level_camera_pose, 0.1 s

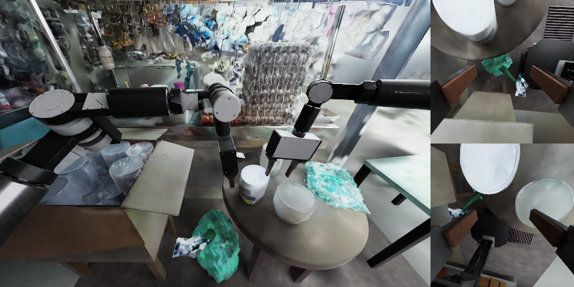R 230 391 390, -15 99 -1, 99 15 7, 74. L 53 390 377, 16 99 1, 8 0 -100, 74. Base. Camera 450, 0 55 83, 100 0 0
R557598348485599499599515507074 L513598344516599501508500400074 B500500500

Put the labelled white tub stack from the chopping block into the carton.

R558598348 B509496500
